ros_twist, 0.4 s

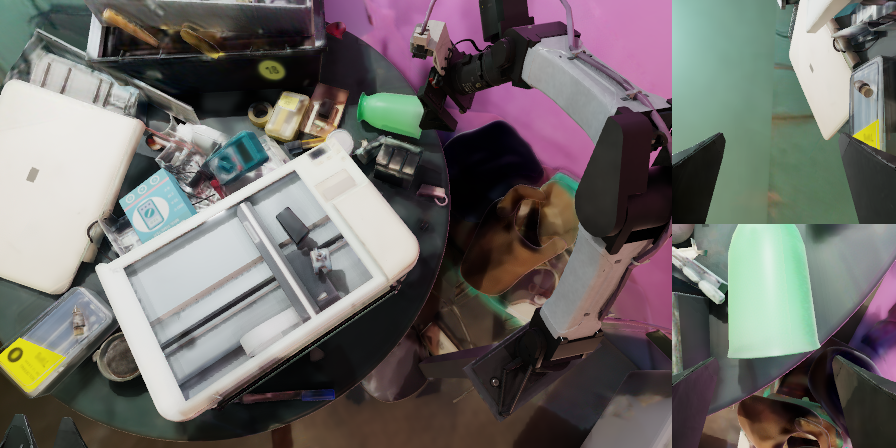R 457 -399 83, 53 41 -74, 60 -80 0, 86. L 284 330 191, 80 -59 -12, -12 4 -99, 86. Camera 150 7 764, 28 -18 -94, -53 -85 1

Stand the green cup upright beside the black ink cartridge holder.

right_twist: {linear: {x: 0.015, y: 0.008, z: -0.061}, angular: {x: 0.05, y: 0.11, z: 0.05}}
right_gripper: {position: 0.087}
left_twist: {linear: {x: 0.000, y: 0.000, z: 0.000}, angular: {x: 0.00, y: 0.00, z: 0.00}}
left_gripper: {position: 0.087}
